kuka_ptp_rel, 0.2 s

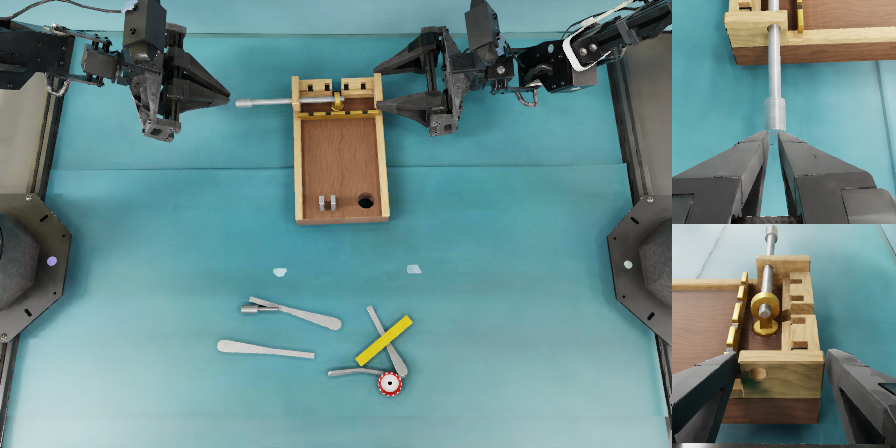R joints -54 35 33 -61 -70 21, 258 -64 51, -5 99 -14, 100 5 -1, 45. L joints 58 7 50 -96 43 140, 235 165 66, 4 -82 -57, -100 -4 -1, 4. Camera -134 -1 685, 28 1 -96, 1 -100 0

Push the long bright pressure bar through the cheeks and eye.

R: GRIP(0.0)
L: PTP_REL {A1 0.24, A2 1.04, A3 -0.33, A4 0.11, A5 0.73, A6 0.41}
L: GRIP(2.8)
